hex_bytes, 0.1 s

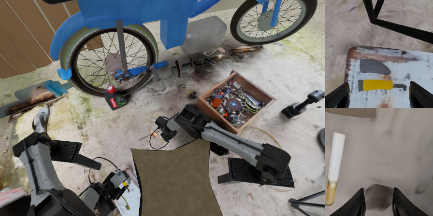R 9 1016 346, -5 100 7, 78 0 63, 33. L -246 881 50, 35 87 34, 71 -1 -70, 70. Camera 1030, -3 87 50, 100 3 0

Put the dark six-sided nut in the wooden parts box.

7E88067B67F87E0804B6F80080080080080080048A
